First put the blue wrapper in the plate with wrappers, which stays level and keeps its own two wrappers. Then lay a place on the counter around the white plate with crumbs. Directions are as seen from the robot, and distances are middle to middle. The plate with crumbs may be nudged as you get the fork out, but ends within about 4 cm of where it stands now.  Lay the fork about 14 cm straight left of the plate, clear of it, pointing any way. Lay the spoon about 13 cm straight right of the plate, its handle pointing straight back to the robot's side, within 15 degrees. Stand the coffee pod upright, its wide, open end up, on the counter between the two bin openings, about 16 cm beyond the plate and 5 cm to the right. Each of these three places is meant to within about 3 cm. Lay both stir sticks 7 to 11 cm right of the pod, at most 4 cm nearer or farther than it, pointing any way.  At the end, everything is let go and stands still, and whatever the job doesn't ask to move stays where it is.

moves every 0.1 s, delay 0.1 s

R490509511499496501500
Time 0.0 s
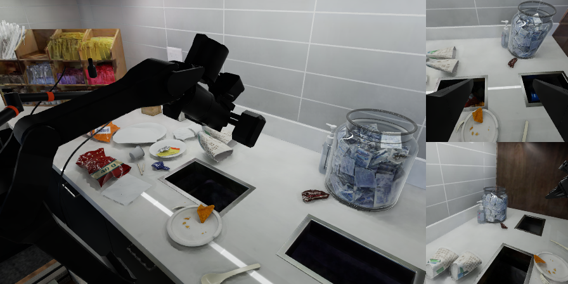C529 R517570387556562555570501428086

R480519521497491503500
R469529533496486504500
R464535539495484504500
R460538544494483504500
R460537544494483504500
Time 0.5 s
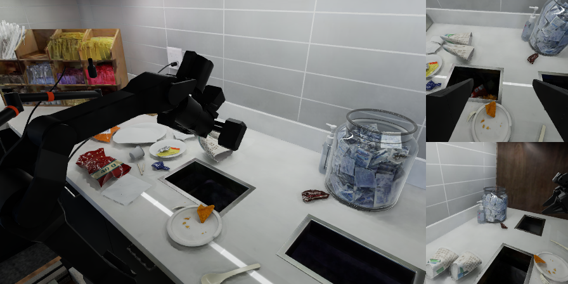C529 R500586405536571561586500449086

R460537543494482503495
R460537543494482503495
R460537543494482503500
R460537543493482502500
R460536544493483501500
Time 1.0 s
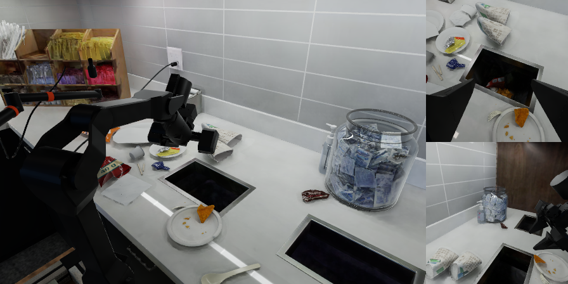C529 R481603424516578560597501474082

R459535544494482501500
R459536544493482501500
R460535544493482500500
R461534543494483499495
R461534541494483499495
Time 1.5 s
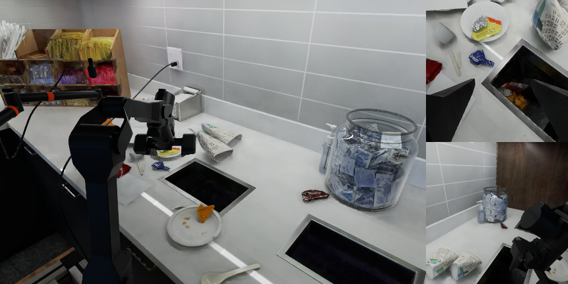C529 R460622445498585552600500504077

R469527533495486499500
R477520526496489500500
R489510514498495500500
R497502505
hold
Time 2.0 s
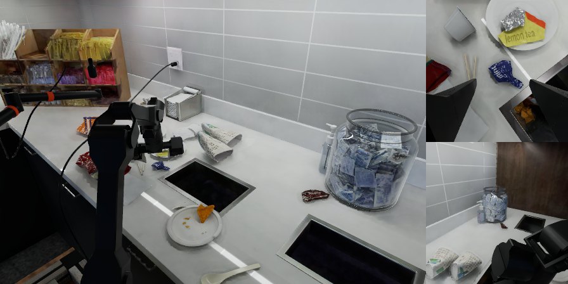C529 R450632455490589545598500520077

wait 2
R501507508
R501516516
R501519515
R500517511
R500510508
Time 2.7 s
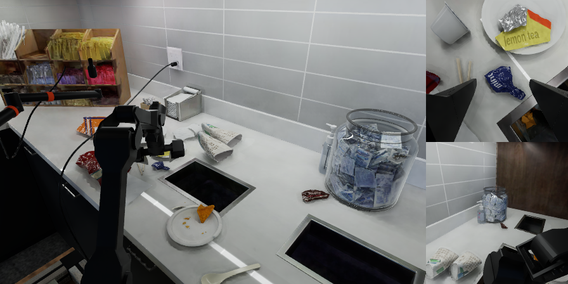C529 R450638460491589545598500520077

R499509506
R500506504
R500505503
R500503502500500500495
R500501501500500500495
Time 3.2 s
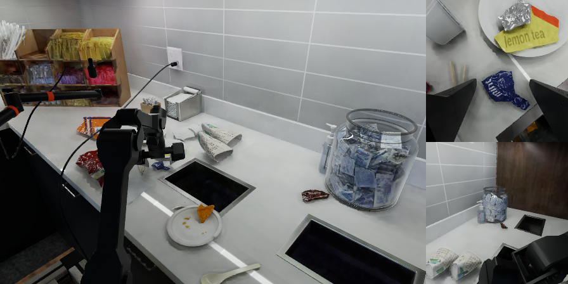C529 R450642462491589545598500520072

R500499501501500500492
R500500500500501500492
R500500500500500500492
R500500500500500500492
R501500500500500500492
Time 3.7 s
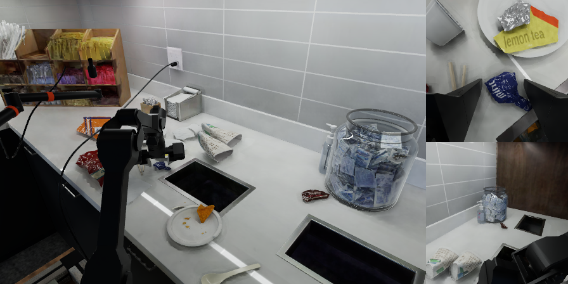C529 R450641462491588546598500519053

R500500500500500500492
R500500500500500500495
R500500500500500500492
R500500500500500500492
R500500500500500500492
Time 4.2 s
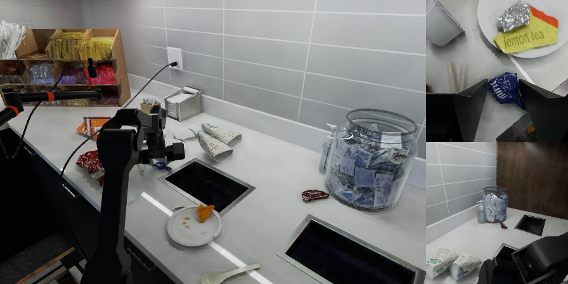C529 R450641462491588546598500519042

R500500500500500500492
R500500500500500500495
R500500500500500500492
R500500500500500500495
R500500500500500500495
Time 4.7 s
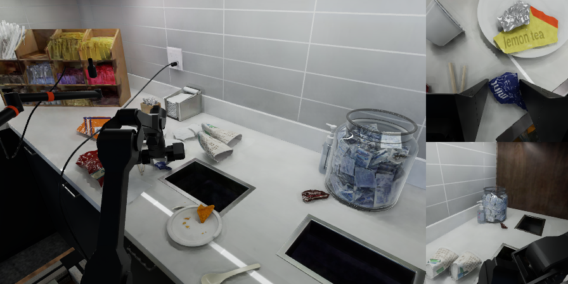C529 R450641462491588546598500519041

R500489500502500500506
R500478501504500501500
R501475506505500501500
R501479511505500501500
R501488508503500500500
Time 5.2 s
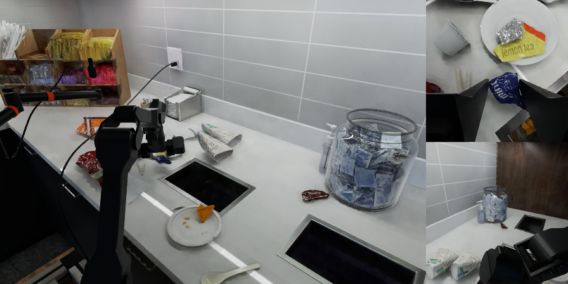C529 R450633464490586551598500519041

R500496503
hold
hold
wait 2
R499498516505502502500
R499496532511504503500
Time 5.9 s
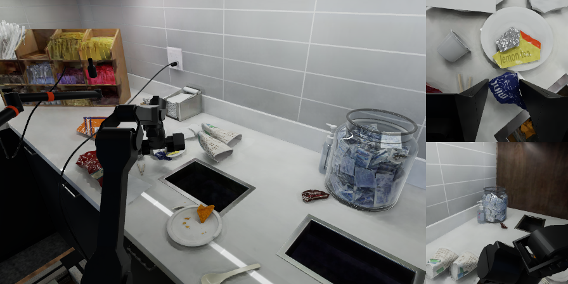C529 R450632469490583555598500518041

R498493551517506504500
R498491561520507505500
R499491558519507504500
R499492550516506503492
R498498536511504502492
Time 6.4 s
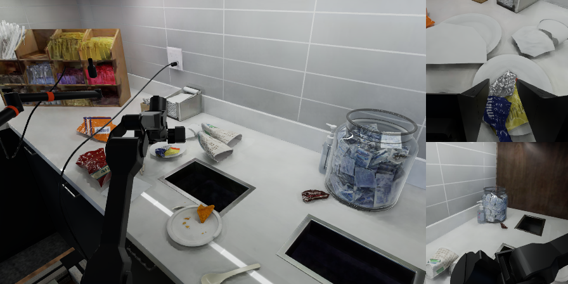C529 R449630493492564576600503508024

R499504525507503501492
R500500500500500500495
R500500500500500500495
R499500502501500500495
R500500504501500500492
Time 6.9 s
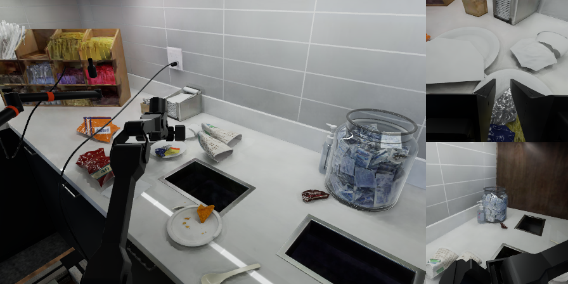C529 R449631499493560580600503506006

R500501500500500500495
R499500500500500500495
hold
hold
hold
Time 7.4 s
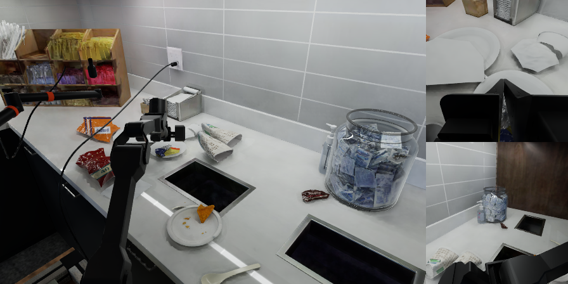C529 R449631499493560580600504506000

hold
R500499493497500500511
R499496486495501500511
R499497477492501499526
R498498473491501499514
R498499471490501498524
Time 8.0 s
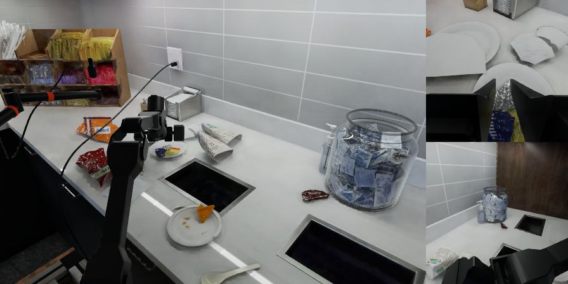C529 R448629491494567574600503505029

R498501471490501498515
R498501472490501499524
R499502472490501499515
R499502477492501499516
R499502482494501499507
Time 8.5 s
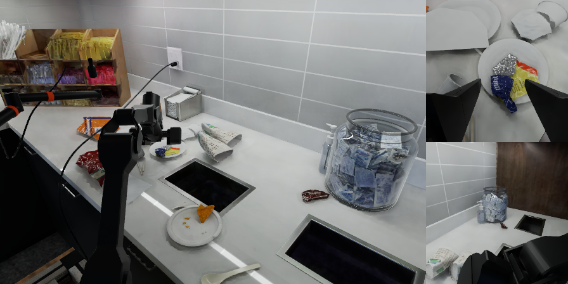C529 R448629477498578562600501503066

R500501490497500499500
R500501496
hold
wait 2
R502506506504494501495
R503511513509487503495
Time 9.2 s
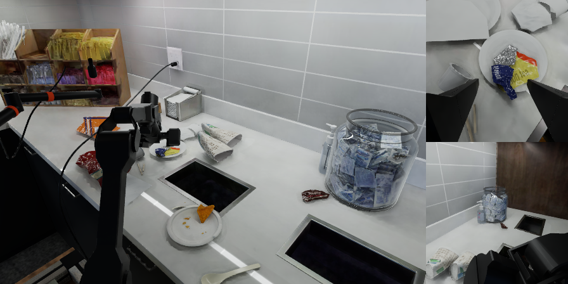C529 R448630475497579561600500505066

R502514515509486503492
R501515514507489502494
R499512511503495501500
R499510508
R499505506
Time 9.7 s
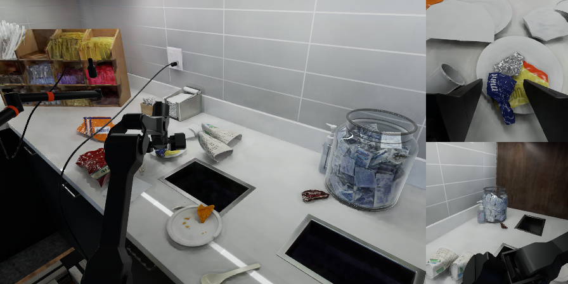C529 R448636482484573567598503520058

R499504504
R499503502501500500495
R500500501501500500495
R500500500500500500492
R500499500500500500492
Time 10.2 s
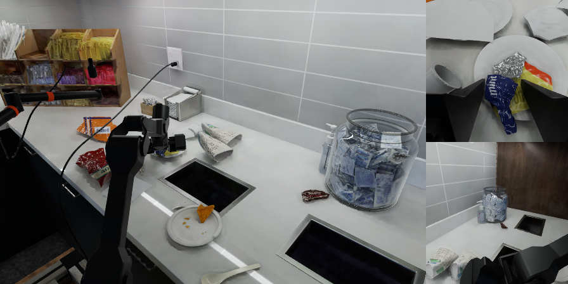C529 R448638483484572567598503520045

R500500500500500500492
R500500500500500500492
R500500500500500500492
R500500500500500500492
R500500500500500500492
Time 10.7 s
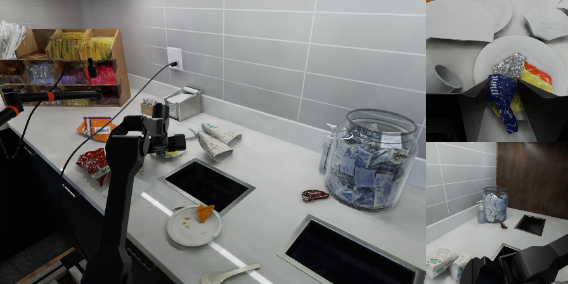C529 R448638483484572567598503520037

R500500500500500500492
R500500500500500500506
hold
R500493502
R500485503
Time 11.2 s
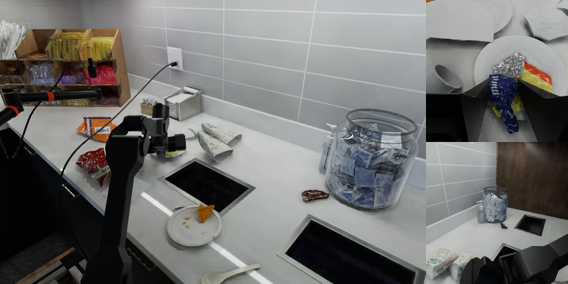C529 R448637483484572567598503520036

R499488503
R499497501
hold
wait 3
R504497513504502502500
R509494525508505504500
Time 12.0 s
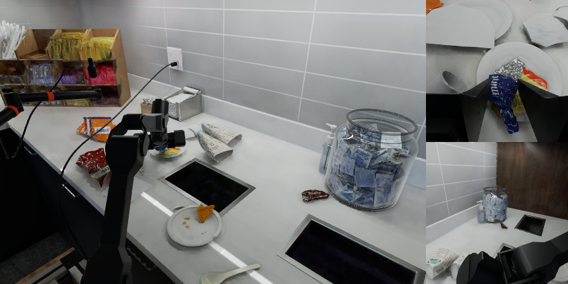C529 R448634485484571569598503520036

R510493531510506505500
R509494530510505504500
R507498524508503503500
R504501517505502502500
R502504511503502501500
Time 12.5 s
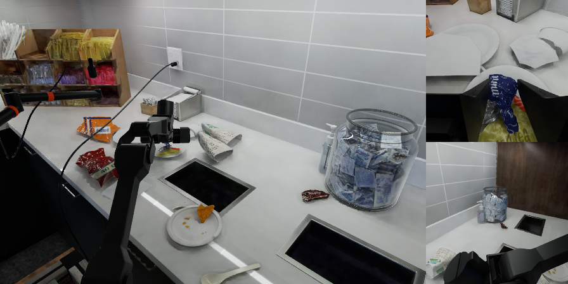C529 R452633498486559579599507513036

R501505508
R501505505
R500504503
R500502501500500500516
R500500501500500500516
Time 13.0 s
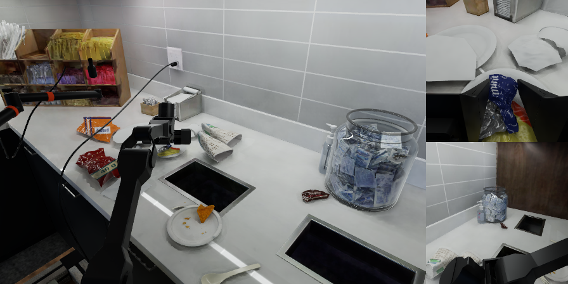C529 R452635500486559580599507511049

R500500500500500500509
hold
hold
hold
hold
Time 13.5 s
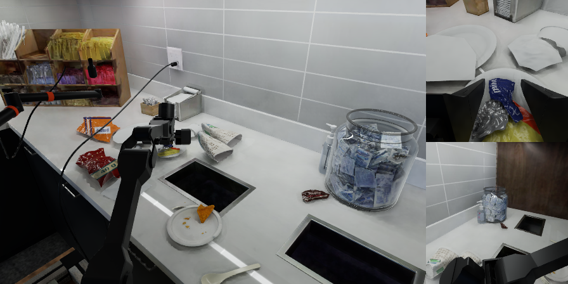C529 R452635500486558580599507511052

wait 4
R499488495
R498476491499501500500
R481481481496512502508
R465491474493521504508
R454505472492526506510
R455509473492526506505
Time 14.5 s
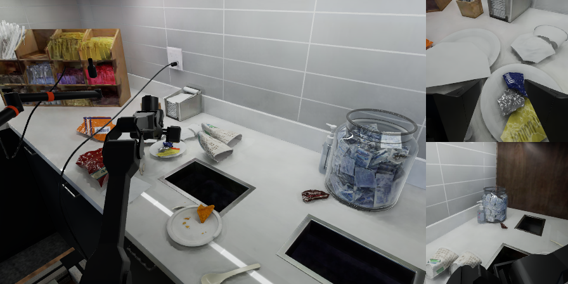C529 R438629490505565575598511484064

R466507478494521505507
R474505483495516504500
R489501493498508502500
R497499498
hold
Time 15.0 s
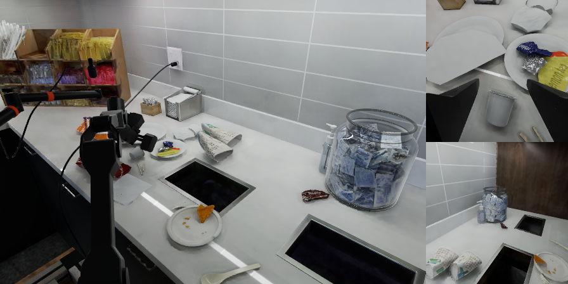C529 R430631484517570570592513464069

hold
hold
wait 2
R495506495497506504500
R491514490494512508500
R489516489493512509500
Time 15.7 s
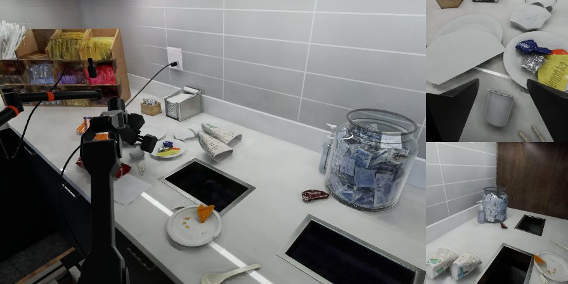C529 R429633482519573566589516457069

R491514491495510507500
R495510494497507505495
R496508495498505504495
R497505497499503503500
R497504498499502502500
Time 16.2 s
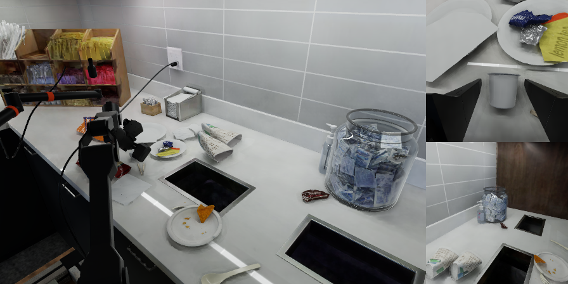C529 R426638478520578559581520445065

R499502499499502501492
R499501500500501500495
R500500500500500500492
R500501500500500500492
R500500500500500500492
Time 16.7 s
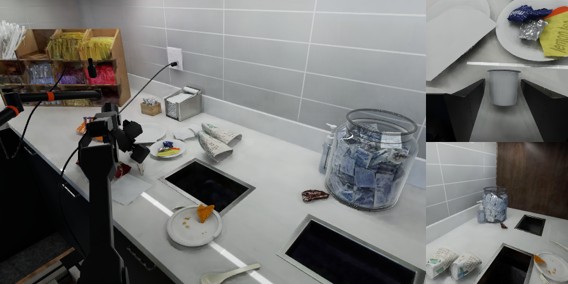C529 R425638478521579558580520444047

R499499500500500500492
R500500500500500500492
R500500500500500500492
R500501500500500500492
R500500500500500500492
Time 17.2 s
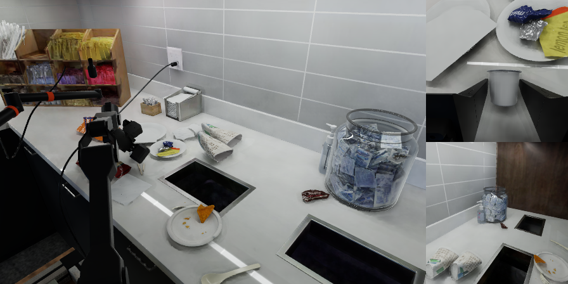C529 R425638478521579558580520444042

R500500500500500500506
hold
R508494504502500498500
R515487508504500496500
R511489506503500497500
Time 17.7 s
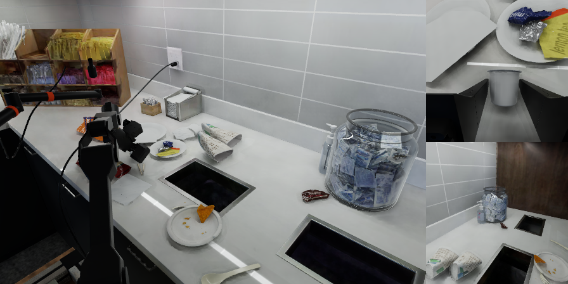C529 R428637479522577560581520445042

R504495502
hold
hold
hold
hold
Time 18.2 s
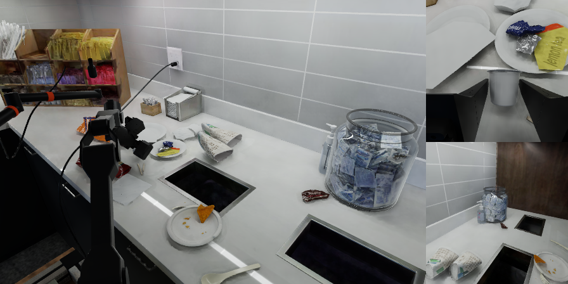C529 R429635480523576561581519445042

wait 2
R508498489497490496500
R515496478494480492500
R521497464493477489500
R524495457494478489500
R525492449497492496500
R526490444500503502500
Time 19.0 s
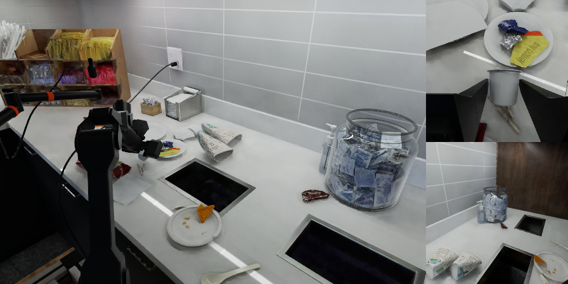C529 R439631463514579559596504472042

R529491440502512505500
R530492440502514505500
R536493443501511504500
R541495445501507503500
R545497448500502500500
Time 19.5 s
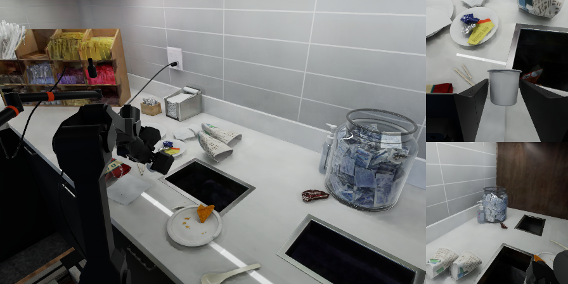C529 R459625432520578559587513453042

R546499451498499499500
R549499453498497498500
R550499453498496497500
R551500453497495497500
R551501455497495497500
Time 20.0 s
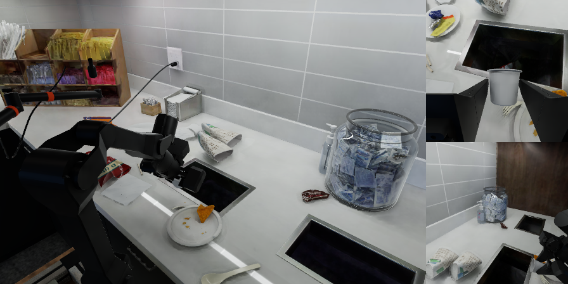C529 R482624411520579558590509457042

R553504457497495497500
R554507458497495497500
R555511461497494497500
R556514464497494497500
R551514470498494496500
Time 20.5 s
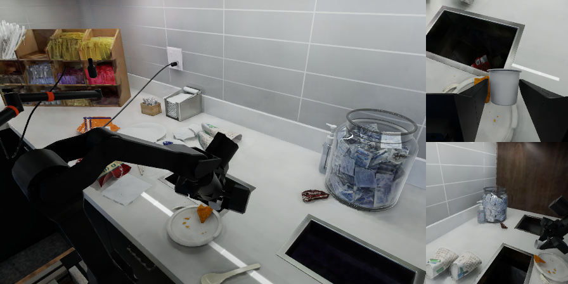C529 R510628391518581556594504465042

R545515474498494497500
R529517484498496498500
R517518491
R506517497
R502514498
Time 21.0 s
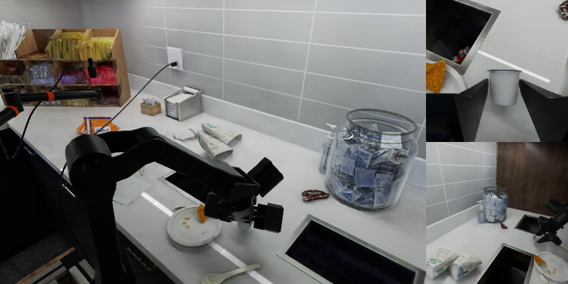C529 R524636384517582555595501470042

R500510500500499500500
R499508500
R499504500500499500523
R499502500500500500523
R500501500500500500513
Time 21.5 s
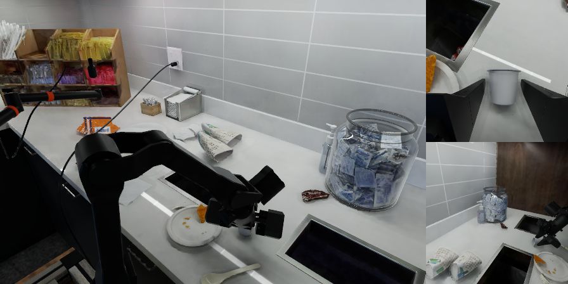C529 R523638384516582555596501471067

hold
hold
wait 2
R499501499489500504500
R499501498478501507500
R499499497466502511500
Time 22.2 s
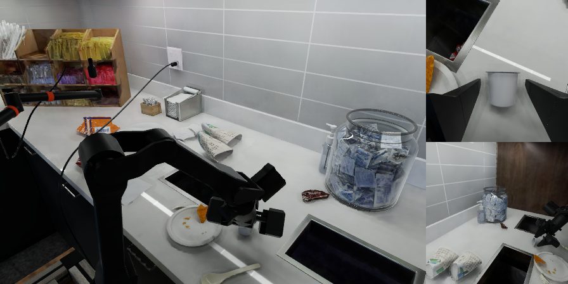C529 R523639383512590543596501471064

R498501496459502513500
R500498497456502514500
R498500494456502515500
R499499495465502512500
R499500496473501509500
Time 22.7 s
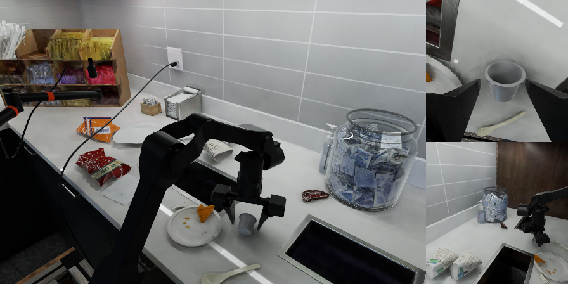C529 R522639382491596474595500468064

R500501499486500504500
R501500500496500501500
hold
hold
hold
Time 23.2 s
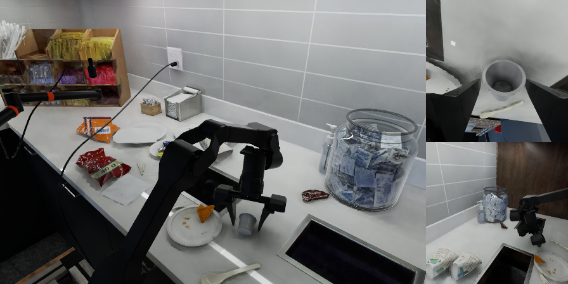C529 R523640381488592463595500468064

hold
R500500500500500500495
R500500500500500500495
R500500500500500500492
R500500500500500500492
R500500500500500500492
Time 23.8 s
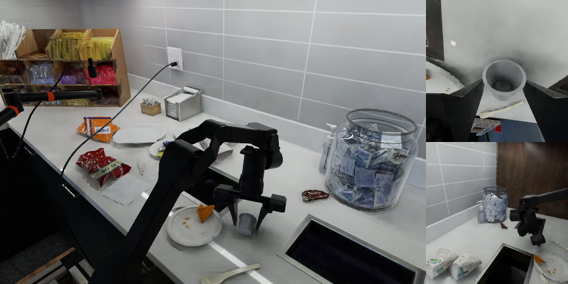C529 R523640382488592463595500468049

R500500500500500500492
R500500500500500500492
R500500500500500500492
R500500500500500500492
R500500500500500500492
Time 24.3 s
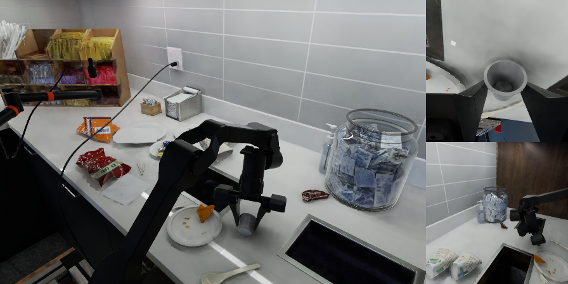C529 R523640382488592463595500468041

R500500500500500500492
R500500500500500500495
R500500500500500500495
R501492507510500496506
R502484512519501493500
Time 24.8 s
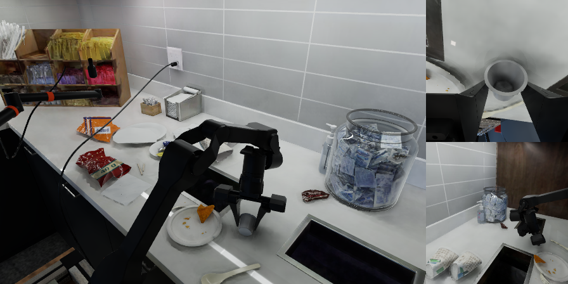C529 R522639382489593465595500468040

R505483520531502489500
R506487524537502487500
R506491526540502485500
R506494526540502484500
R505499525540502484500
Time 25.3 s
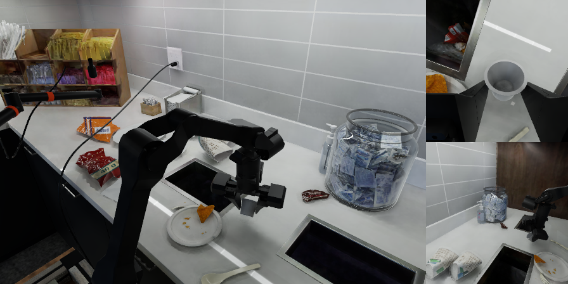C529 R525632393511596527593500464041

R505502526540502484500
R504505521534502486500
R504506517529502488500
R502508512521501491500
R501510509515501494500
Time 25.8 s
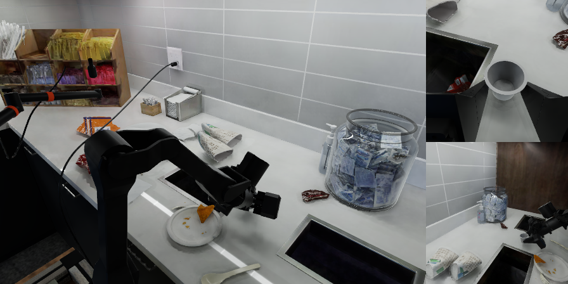C529 R527635404531562573592501460041

R501511505508501497500
R501510502505501498500
R500509500
R499507500
R500503500
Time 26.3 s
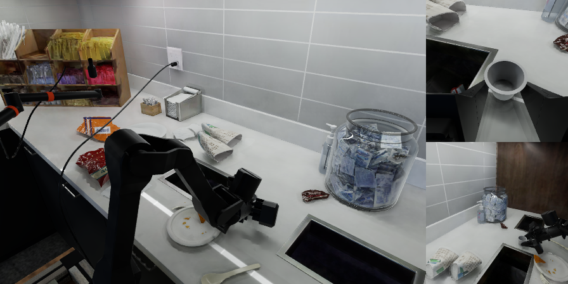C529 R528639405534554577592501460041

R500502499
hold
hold
hold
R500501500500500500526
R500500500500500500525
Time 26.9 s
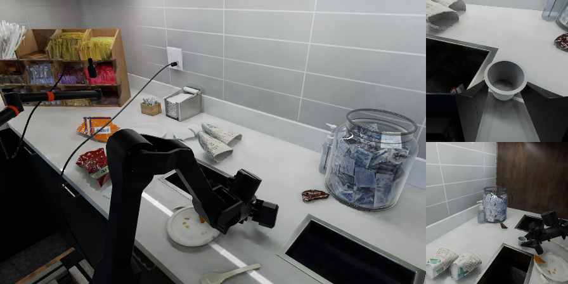C529 R528639405534554577592501460051

R500501500499500501515
hold
hold
hold
hold
